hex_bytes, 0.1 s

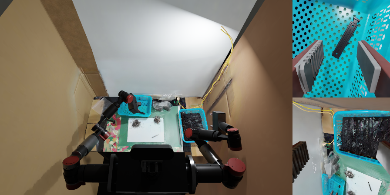R 410 1057 434, 2 84 55, 2 55 -84, 70. L -95 1300 644, 33 94 7, 19 1 -98, 34. Camera 1381, -2 87 50, 100 2 0

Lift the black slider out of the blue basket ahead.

8008008008008008000007A98068C87D986D8CC8A7
